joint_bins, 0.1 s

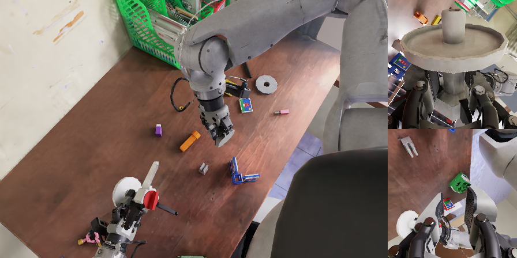R joints 64 -24 -69 -117 -149 36 -71, 239 -248 254, -37 38 -85, -81 31 49, 27. L joints 26 -58 3 -74 -86 3 -38, 416 -40 144, 8 -96 -26, 60 -16 79, 28. Camera 229 -14 903, 12 -34 -93, -94 -34 0

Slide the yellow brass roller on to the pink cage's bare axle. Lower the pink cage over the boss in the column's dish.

128 128 128 128 128 128 128 56 129 129 128 124 137 117 139 0
